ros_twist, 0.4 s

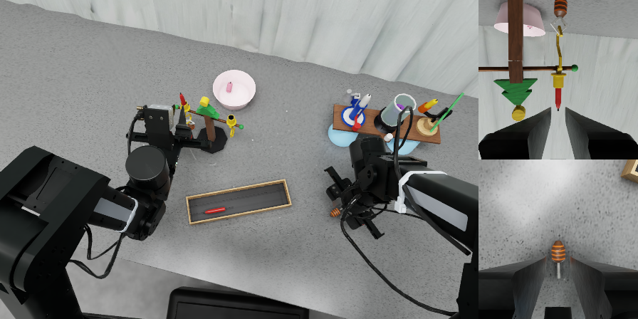R 306 -214 44, -3 3 -100, 81 59 0, 25. L 448 168 174, 99 -4 -14, 3 100 -6, 18. Camera 133 12 743, 36 2 -93, 11 -99 2

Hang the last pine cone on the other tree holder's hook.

right_twist: {linear: {x: -0.001, y: 0.002, z: -0.028}, angular: {x: 0.04, y: 0.01, z: 0.04}}
right_gripper: {position: 0.026}
left_twist: {linear: {x: 0.000, y: 0.000, z: 0.000}, angular: {x: 0.00, y: 0.00, z: 0.00}}
left_gripper: {position: 0.017}
